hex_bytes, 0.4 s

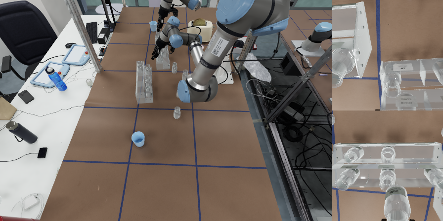R -70 717 1291, -34 94 -1, 4 1 -100, 37. L -108 815 1083, -50 86 3, -4 1 -100, 48. Camera 1000, -1 82 58, 100 1 0

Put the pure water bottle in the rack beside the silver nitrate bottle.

8D98E7A8D800800800FF17C3DD28847A77FC76471C
